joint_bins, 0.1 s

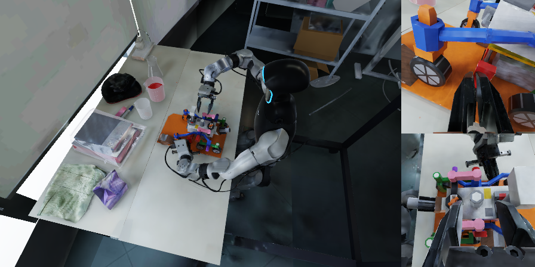R joints -78 -70 55 -13 63 42 51, 285 -41 169, 8 75 -66, 99 -12 -1, 36. L joints -60 37 -78 59 -80 -16 -71, 349 49 38, 15 -95 -27, -95 -22 22, 0. Camera 200 532 902, 9 -53 -85, -99 -16 0

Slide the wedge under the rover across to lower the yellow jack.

128 128 128 128 128 128 128 114 128 129 128 125 128 129 131 0
